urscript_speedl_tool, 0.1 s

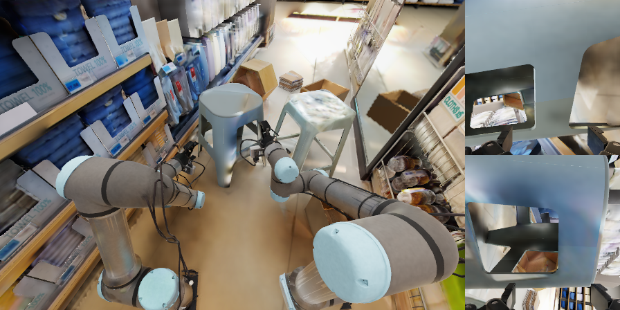R 128 567 680, -16 23 96, -10 -97 21, 88. L -203 722 717, 39 27 88, -25 95 -18, 87. Camera 969, 0 73 68, 100 1 0

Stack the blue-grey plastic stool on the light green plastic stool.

speedl(in_tool([0.031, 0.025, 0.023, -0.16, 0.05, 0.02]), a=5) # right
rq_move(1) # right
speedl(in_tool([0.004, 0.018, 0.033, 0.12, -0.03, -0.13]), a=5) # left
rq_move(1) # left
